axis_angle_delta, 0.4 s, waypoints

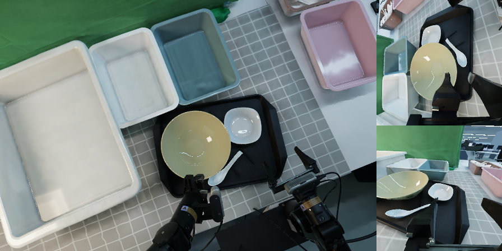R 177 -284 132, 95 7 -32, 10 -99 7, 100. L 185 -33 133, 38 -50 -78, -87 10 -48, 49. Camera 217 0 982, 17 -7 -98, -34 -94 0

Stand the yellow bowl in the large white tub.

left position: 0.1 -0.9 -0.2; rotation: 0.83 -0.21 -0.52 1.2; gripper: 4.8
